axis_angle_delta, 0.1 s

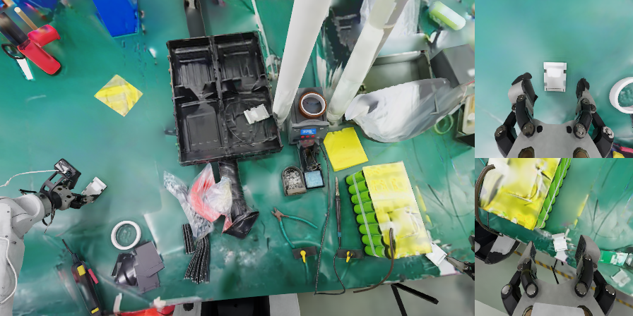R 262 -623 171, 45 33 -83, 59 -81 0, 81. L 436 507 57, 43 -31 -84, -59 -81 0, 79. Camera 315 -5 972, 25 0 -97, 1 -100 0

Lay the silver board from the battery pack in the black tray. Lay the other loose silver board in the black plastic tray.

right position: -0.8 -1.4 -2.7; rotation: -0.33 0.33 0.88 1.7; gripper: 8.0
left position: 0.0 -0.1 0.0; rotation: -0.95 -0.32 0.01 0.2; gripper: 8.0
